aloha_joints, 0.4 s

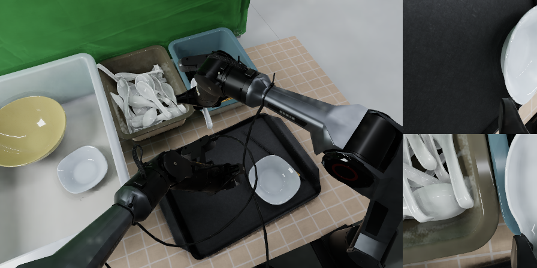R joints 26 116 -100 -12 61 43, 439 -102 131, 36 -3 -93, -15 -99 -3, 17. L joints -45 108 -69 -54 41 4, 224 -92 100, -8 -65 -75, -16 -74 65, 25. Camera 85 38 676, 44 -16 -89, -35 -94 0
[-0.777, 1.890, -1.199, -0.946, 0.712, 0.076, 0.25, 0.459, 2.029, -1.750, -0.217, 1.065, 0.759, 0.17]

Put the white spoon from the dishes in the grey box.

[-0.792, 1.921, -1.239, -0.961, 0.684, 0.097, 0.25, 0.466, 2.017, -1.765, -0.226, 1.076, 0.754, 0.00]
